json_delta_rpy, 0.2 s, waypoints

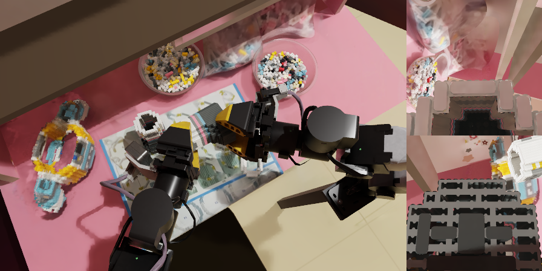R 250 -35 201, 68 71 -20, -27 -1 -96, 62. L 272 33 194, 68 -70 -20, 27 -1 96, 63. Camera 123 84 728, 25 -14 -96, -50 -87 0

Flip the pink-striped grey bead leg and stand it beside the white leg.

{"right": {"grip": 0.48}, "left": {"grip": 0.48}}
